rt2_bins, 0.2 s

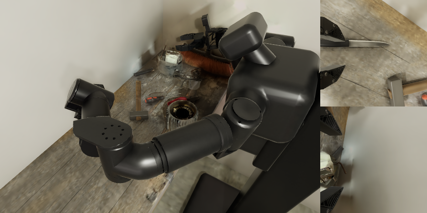R 483 -335 215, 92 26 -28, 27 -96 -1, 103. L 497 274 65, 12 -23 -96, -89 -46 0, 52. Camera -19 613 816, 38 -58 -72, -85 -53 -1

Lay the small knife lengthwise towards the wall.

0 128 128 128 128 128 128 0 134 134 127 128 128 126 127
